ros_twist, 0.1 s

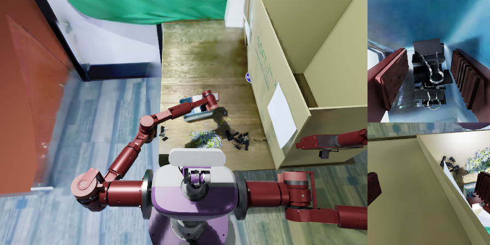R 186 -472 443, 31 5 -95, -2 100 5, 92. L 669 -98 60, 44 -5 -89, 8 -99 9, 39. Camera -181 38 1262, 50 0 -87, 0 -100 0

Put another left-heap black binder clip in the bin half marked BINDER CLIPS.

right_twist: {linear: {x: 0.000, y: 0.000, z: 0.000}, angular: {x: 0.00, y: 0.00, z: 0.00}}
right_gripper: {position: 0.092}
left_twist: {linear: {x: 0.000, y: 0.000, z: 0.000}, angular: {x: 0.00, y: 0.00, z: 0.00}}
left_gripper: {position: 0.038}
